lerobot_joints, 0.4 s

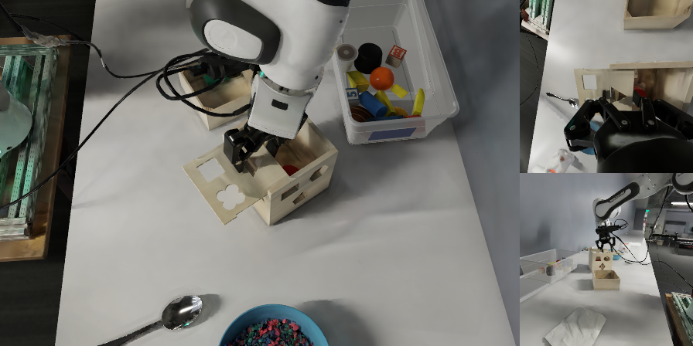R joints -3 20 -19 -100 -4 109 43, 549 -232 133, -23 -10 -97, 84 47 -25, 61. Camera 533 -614 842, 3 45 -89, 100 -7 0
{"j1.pos": -2.5, "j2.pos": 20.1, "j3.pos": -18.6, "j4.pos": -99.8, "j5.pos": -3.7, "j6.pos": 109.0, "j7.pos": 42.9, "grip.pos": 69}

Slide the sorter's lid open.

{"j1.pos": -2.9, "j2.pos": 15.9, "j3.pos": -19.4, "j4.pos": -105.9, "j5.pos": -6.2, "j6.pos": 113.0, "j7.pos": 40.6, "grip.pos": 68}
